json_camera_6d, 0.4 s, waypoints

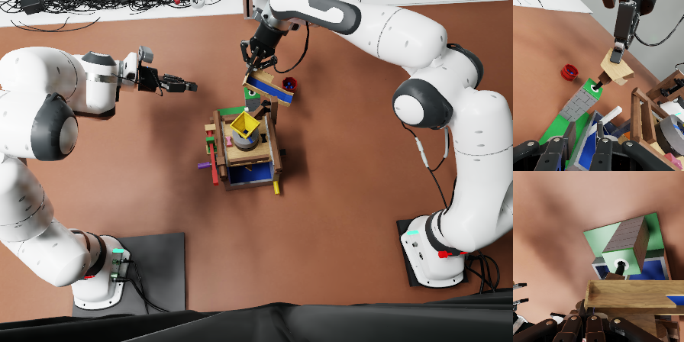R -25 -317 1125, -45 66 60, 89 38 25, 4. L -208 -275 1141, 92 7 37, 30 46 -83, 27. Camera 1171, -1 -35 -94
{"right": {"position": [-0.025, -0.317, 1.125], "rotation": [0.059, -0.650, 0.757, 0.891, 0.376, 0.253], "gripper": 0.004}, "left": {"position": [-0.208, -0.275, 1.141], "rotation": [0.232, -0.884, -0.407, 0.303, 0.463, -0.833], "gripper": 0.027}}

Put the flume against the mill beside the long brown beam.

{"right": {"position": [-0.025, -0.317, 1.127], "rotation": [0.060, -0.661, 0.748, 0.890, 0.376, 0.260], "gripper": 0.000}, "left": {"position": [-0.208, -0.275, 1.141], "rotation": [0.232, -0.883, -0.407, 0.302, 0.463, -0.833], "gripper": 0.027}}
